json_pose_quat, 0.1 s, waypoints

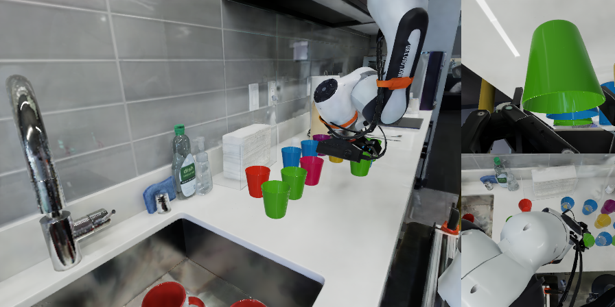R 317 -450 77, -15 -70 -69, 98 -20 -1, 77. Camera 103 470 375, 63 -71 -31, -75 -66 -4
{"arm": {"position": [0.317, -0.450, 0.077], "rotation": [0.244, 0.712, 0.582, -0.306], "gripper": 0.077}}

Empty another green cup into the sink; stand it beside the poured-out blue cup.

{"arm": {"position": [0.323, -0.446, 0.071], "rotation": [0.243, 0.715, 0.586, -0.293], "gripper": 0.088}}
